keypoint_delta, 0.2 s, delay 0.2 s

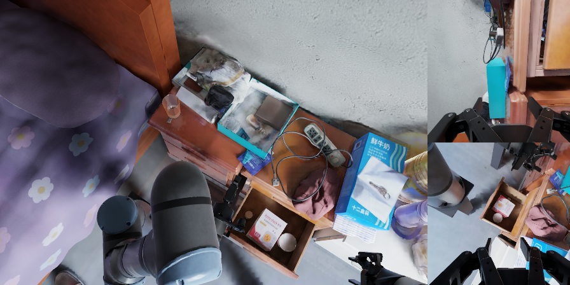R 401 889 -45, -23 94 25, 7 -24 97, 59. L 92 1045 261, 45 3 89, -3 100 -2, 88. Camera 1072, 0 93 37, 100 0 0

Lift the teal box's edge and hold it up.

R500500500500499504500501496 L492505500506511492508512501
